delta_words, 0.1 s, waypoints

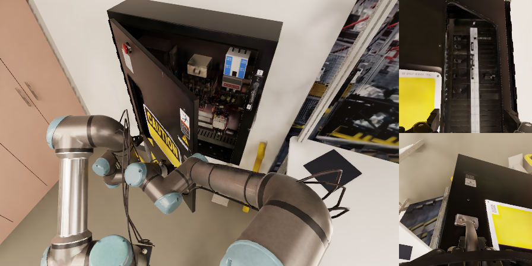R -57 824 488, 42 76 49, -77 1 64, 20. L -339 906 802, 31 18 94, -95 0 31, 87. Camera 868, 2 75 66, 100 -3 0

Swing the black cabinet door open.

R left 2 down 1 ccw 1 close 20 L down 1 tipaway 0 open 1
